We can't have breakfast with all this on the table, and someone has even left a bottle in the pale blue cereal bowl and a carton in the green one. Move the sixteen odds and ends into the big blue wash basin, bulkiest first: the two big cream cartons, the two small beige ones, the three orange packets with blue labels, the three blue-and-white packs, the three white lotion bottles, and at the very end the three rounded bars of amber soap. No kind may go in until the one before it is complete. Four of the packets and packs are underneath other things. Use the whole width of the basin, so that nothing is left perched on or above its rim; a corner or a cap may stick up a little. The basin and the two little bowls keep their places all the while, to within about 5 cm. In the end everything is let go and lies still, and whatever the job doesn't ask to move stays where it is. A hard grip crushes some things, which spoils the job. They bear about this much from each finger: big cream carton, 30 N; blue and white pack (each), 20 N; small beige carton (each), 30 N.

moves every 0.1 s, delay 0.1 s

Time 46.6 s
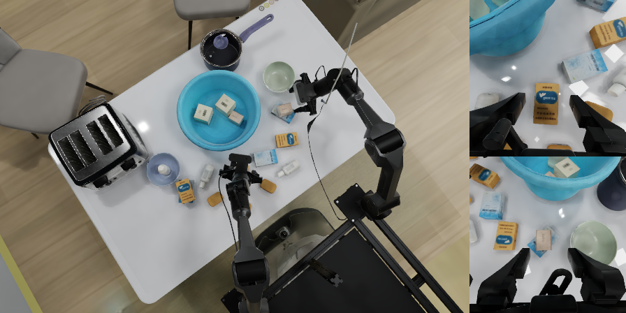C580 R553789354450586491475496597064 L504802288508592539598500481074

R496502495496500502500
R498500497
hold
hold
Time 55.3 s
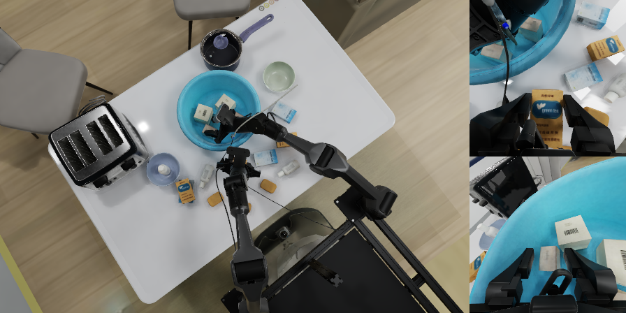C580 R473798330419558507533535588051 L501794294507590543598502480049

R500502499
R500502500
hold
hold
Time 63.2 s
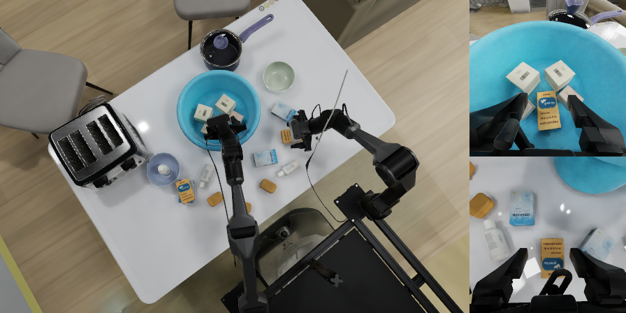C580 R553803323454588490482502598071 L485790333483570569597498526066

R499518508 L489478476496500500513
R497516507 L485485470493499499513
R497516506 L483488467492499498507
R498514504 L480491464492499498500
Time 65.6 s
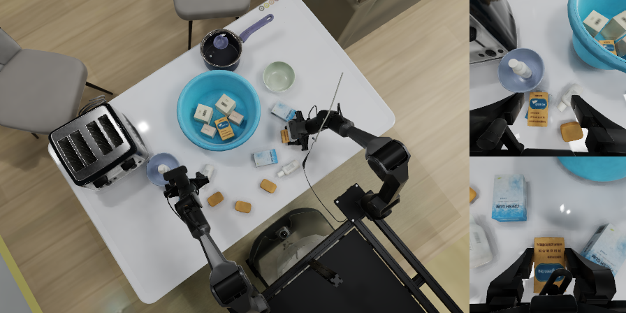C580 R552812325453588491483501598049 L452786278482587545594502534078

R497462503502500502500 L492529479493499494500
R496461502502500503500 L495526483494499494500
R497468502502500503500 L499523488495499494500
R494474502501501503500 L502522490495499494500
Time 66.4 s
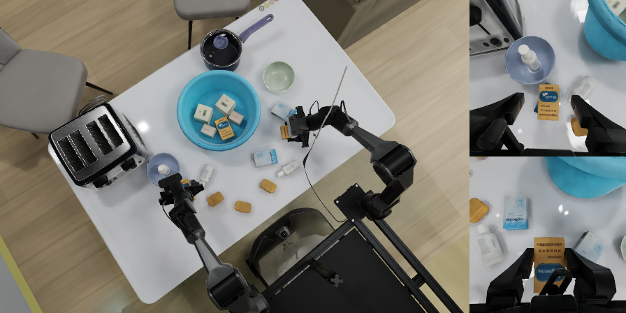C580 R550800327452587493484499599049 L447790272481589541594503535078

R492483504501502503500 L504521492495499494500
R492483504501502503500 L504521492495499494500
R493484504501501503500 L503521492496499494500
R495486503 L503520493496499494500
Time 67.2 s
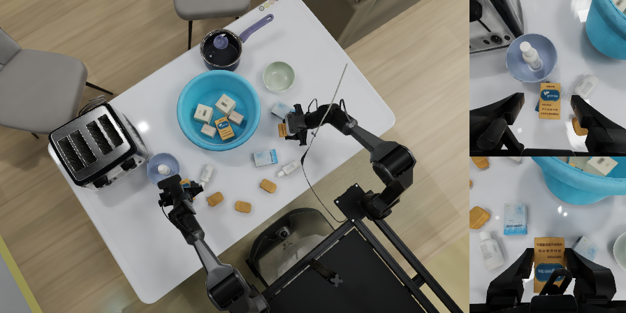C580 R547797328450587493485499599049 L447791270482589541594503535078

R499493501 L504516495496500495500
R499494501 L504511496497500497500
R499496501 L503505498
R499498500 L502502499
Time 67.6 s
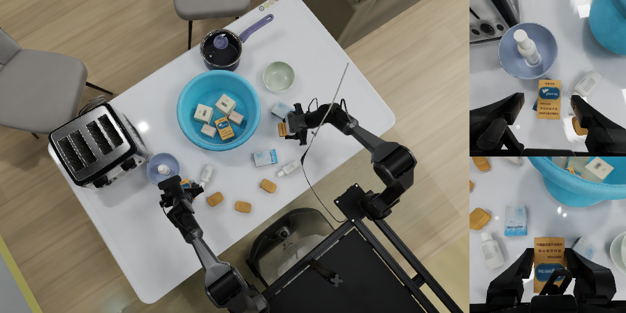C580 R547795328450586494485498599049 L448795269485591538593500535078

hold
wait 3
R492487502501504502500 L500507501
R485474503502508503500 L500513503
R480466505502510504500 L500517504
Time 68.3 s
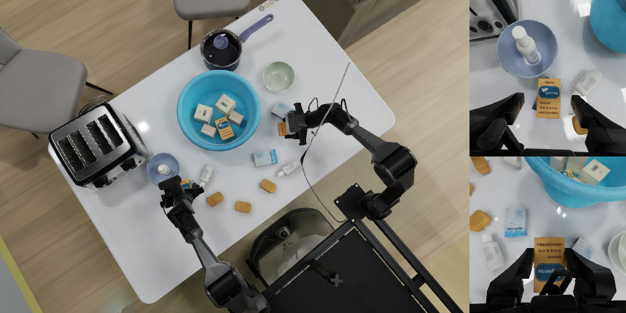C580 R545793328448586495487498599049 L448796269486592537593500536078

R476465505501511504500 L499517506
R475467507501512503500 L499514507
R473468508500514503500 L498513508
R480477507501511502500 L499508507
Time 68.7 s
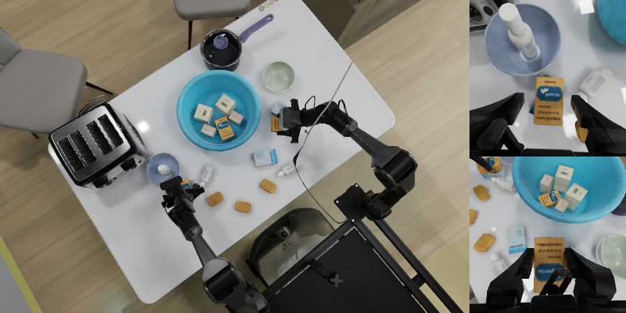C580 R537782329445583502500498600049 L448802269487592536593499536078

R477480508501511502500 L499505506502501501495
R473482510500512502500 L499503506501501501495
R466479513500515503500 L499503506501501502492
R475485511501512503500 L498501506502501502495
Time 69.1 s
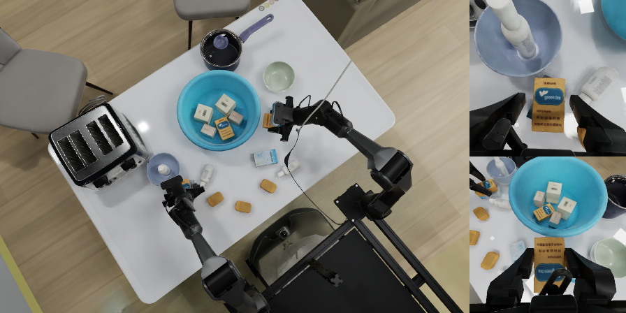C580 R529774330443582507512500599049 L448806270487592536593499536073

R472488513502512503500 L498498506502501502492
R466489514502512503500 L498497505502501502492
R460487518502515504500 L498497505502501502494
R470489514503512504500 L498497505
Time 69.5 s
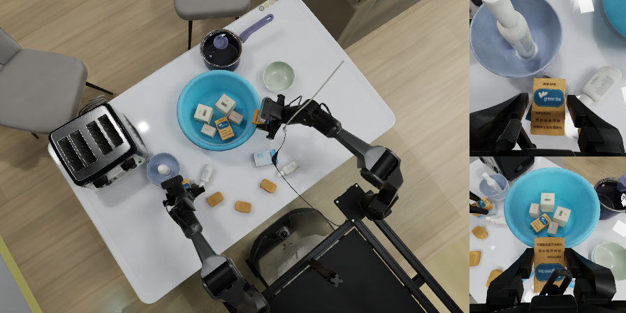C580 R519771331444582513526503597049 L448806270487592536593499536063

R469490514503513504500 L498497504502500502492
R464490516504514505500 L499497504502500501495
R458488518504516506500 L500498503501500501492
R460499515504516505500 L500499501500500500492
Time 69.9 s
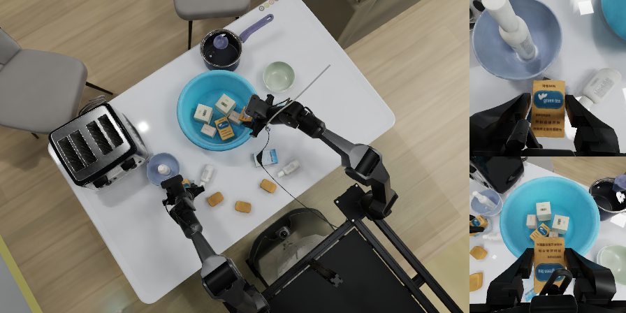C580 R508771333445581519539505592049 L448806271486592537594500535055

R465510514504515504500 L500499501500500500492
R468517514504514503500 L499499500500500500492
R476511514505511503500 L499499500500500500495
R480511511506511504500 L499499500500500500495
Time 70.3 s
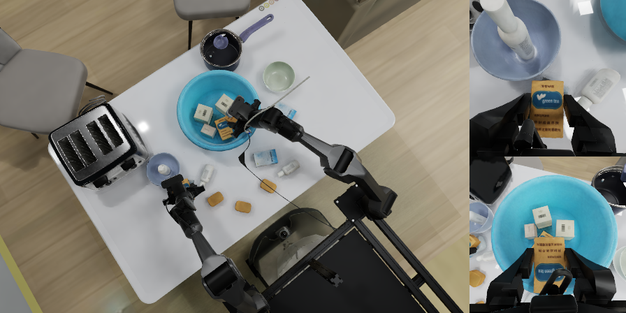C580 R497780333449583524553508584049 L448806271486592538594500535050

R481512509506512505500 L499499500500500500506
R480511508507513506500
R481512508508511506500
R484511508508508505500
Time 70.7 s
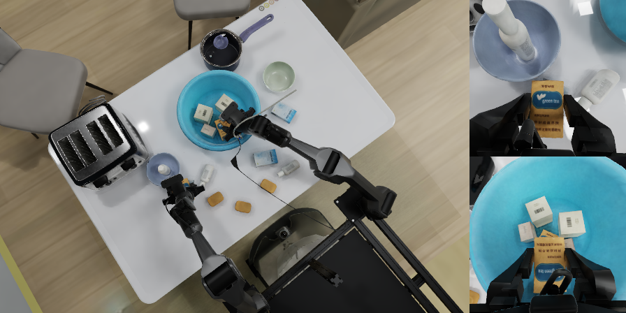C580 R493792331455585528564509576049 L448806271486592538594500535050

R486503512509505506500 L503493499
R488499514509502506500 L507484499
R490495515510500505500 L511474500501500500500
R491490514510499505500 L513467502502501501500
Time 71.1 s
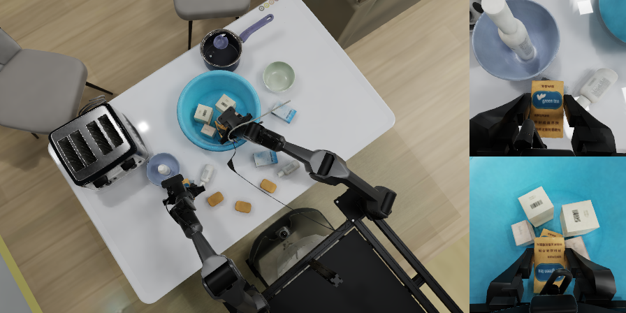C580 R490800331456584531569510572049 L449804271487592537594499535050

R492490514509499504500 L513466503503501501500
R493490513509499503500 L509476502
R494489513509499503518 L509482504502502501500
R496489512508499502518 L509487507
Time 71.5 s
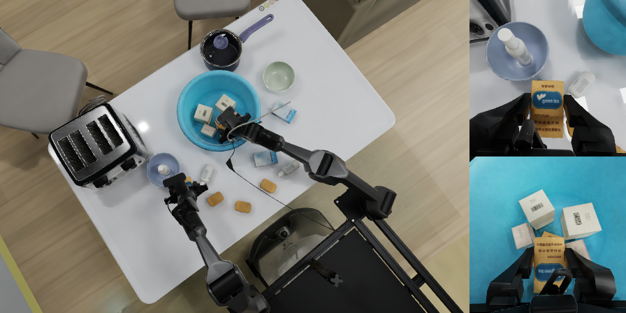C580 R489800331455583532569510572052 L452796272487591540594499534050

R497490512508499502511 L510488508501503500500
R499490513508500502500 L509488508
R499490513508500502500 L507489506502502500500
R499491512507500502500 L507490506
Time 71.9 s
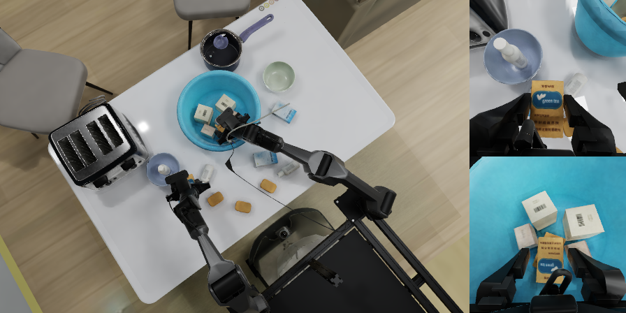C580 R488800331454582533568509573066 L454793274488591541595499531050

R500491509505500502500 L507491506502501500500
R499491506503500502500 L508489507502501500500
R499491504 L506490506
R500492503 L505492504
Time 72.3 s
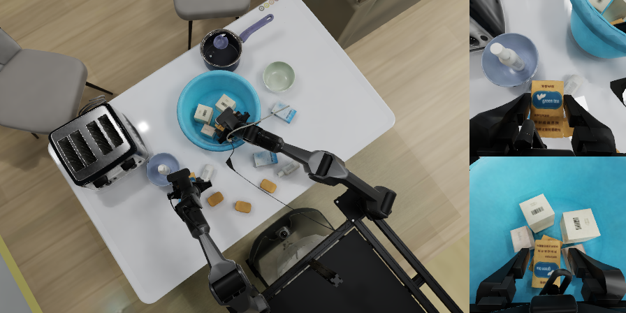C580 R488801333454581536568506573066 L456792276488590542595499530050

R499492501 L503494502
R498493500 L502495501
R498494499 L502495501
R498495499 L502495501
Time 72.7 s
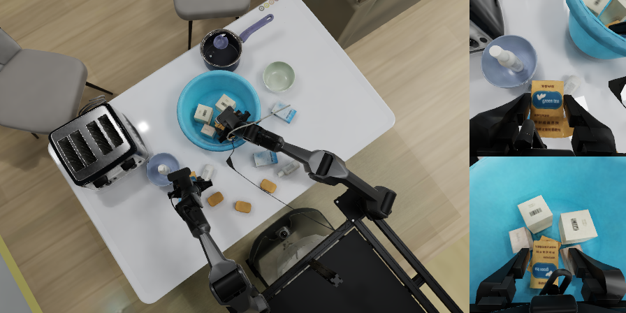C580 R488800334454581537568506573066 L456792276488590542596499530050

R499495500 L502495501
R499497499 L501496500
L501498500
hold
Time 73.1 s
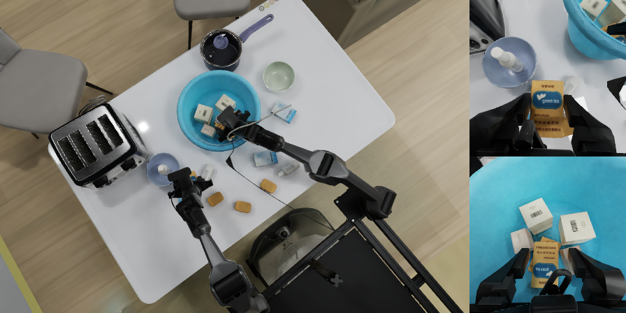C580 R488799334453580537568506573066 L456791277488590542595499530050

hold
hold
R503491497 L506485511504499500500
R506480495 L512470522508498501500
R516468496500499498500 L521460536510496501500
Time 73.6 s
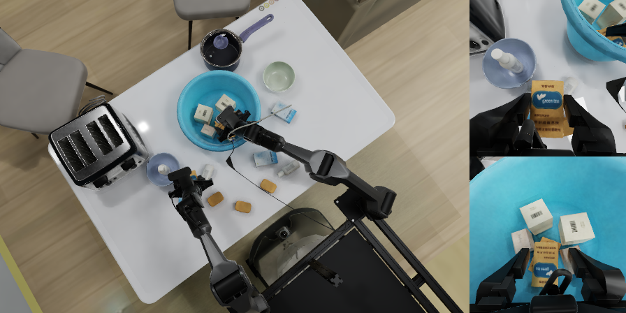C580 R488797334453580537568506573066 L457789278488589544595498531050

R525461498499498497500 L525456544511495501500
R533467501498496495516 L524464542510495501500
R537475505498495494516 L520473537508495501500
R538482507497495494508 L516482534506496501500
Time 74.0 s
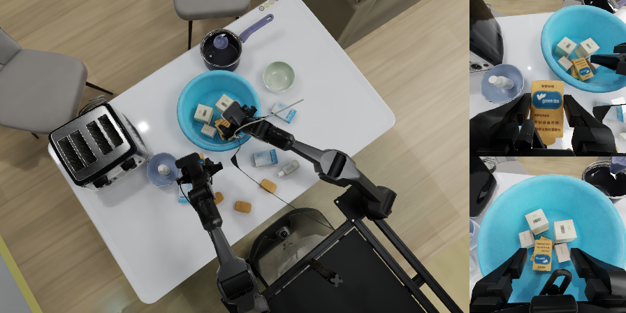C580 R494783334452580537566505575077 L466774292485583554594494535050

R527493504497496495500 L508490523504497501500
R528499504496496495500 L509490525505497502500
R531503504496496494500 L511487529506496502500
R537504506495495494500 L514484536507496502500
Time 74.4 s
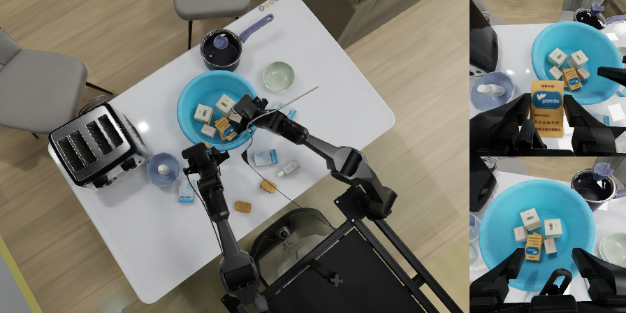C580 R504776337453581534563504577081 L471770301483580558592492538050

R528505505496496495500 L510487527506497502500
R528508505496496496500 L510489527506497503500
R530513505495496496500 L511489531507496503500
R535516506495495495500 L514486537509495504500
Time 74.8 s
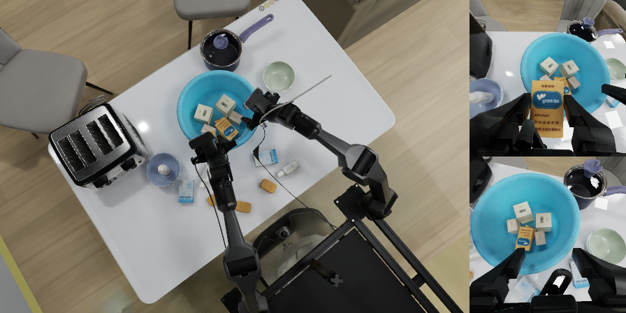C580 R515774340455584532560502580081 L477767310482577561591489541050

R524514505495496497500 L510488528507497503500
R521519505496497497500 L510497527507497503500
R521525504495497497500 L510504529507497504500
R525530505494496496500 L511508534508495504500
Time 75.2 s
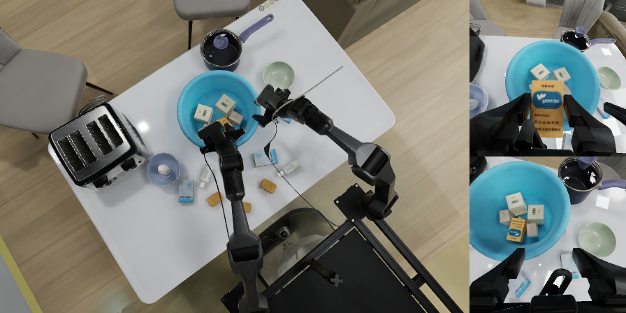C580 R524775342457585529557501582081 L483768320479573565589487544050

R520527505494497496500 L510505529508496504500
R519528506495497497500 L510509525507497504500
R519531506495497497500 L508513522507497505500
R520534507495497497500 L508514523508497505500
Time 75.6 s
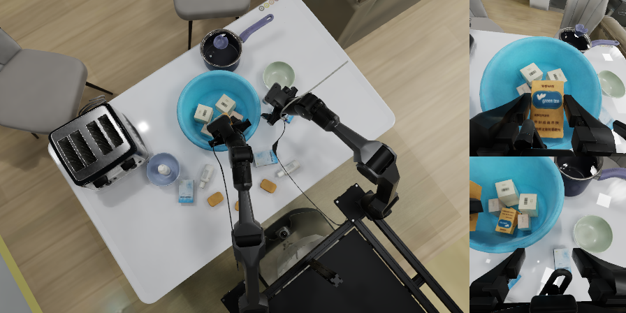C580 R532779345459587527555500584081 L488776328476572565587485548050

R519540508495497496500 L508512522509498505500
R516542508495497496500 L506505519509499505500
R513542506494498497500 L504498516509500505500
R511541504494498497500 L500494513508500505500
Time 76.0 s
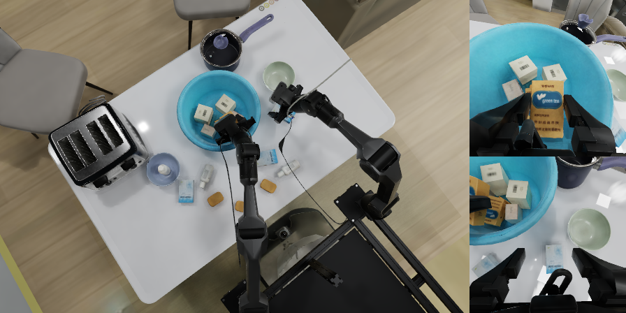C580 R538786349460588526552498585081 L493787333474570566585484551050

R509540502493499497500 L497493511507501505500
R507538501493499497500 L495493509505501505500
R506535500493500498500 L494491508505501505500
R504531498493500498500 L495487507505501505500
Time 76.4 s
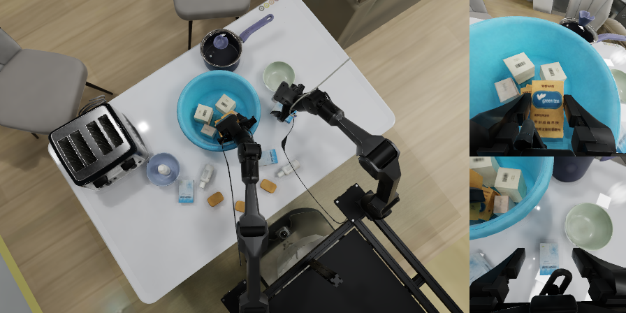C580 R541791352461589526550497586081 L493791334473569567584483551050

R504529497493500498500 L495484506506501505500
R503529496493500498500 L494482507506502506500
R504530496492500498500 L495483507506502506500
R504531496492500498500 L495483507506502506500
